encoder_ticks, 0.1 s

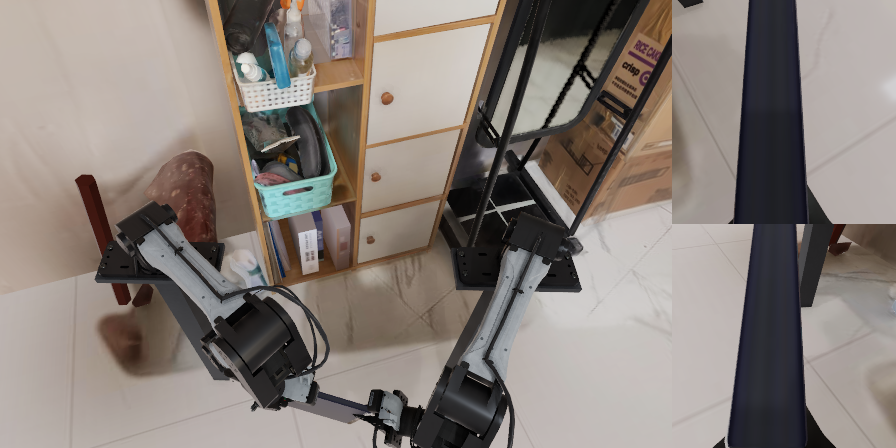R joints 152 197 74 62 65 52, -160 -53 184, 24 90 -36, 97 -22 10, 12. L joints -133 178 43 74 -21 -22, -135 73 214, -4 -58 -81, -97 22 -11, 12. Camera -440 -9 1206, 61 1 -80, 2 -100 0
3781,4287,2888,2755,2792,2640,12,539,4076,2541,2892,1808,1793,12

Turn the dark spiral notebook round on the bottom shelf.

3782,4285,2885,2743,2797,2654,0,538,4075,2540,2891,1811,1789,0
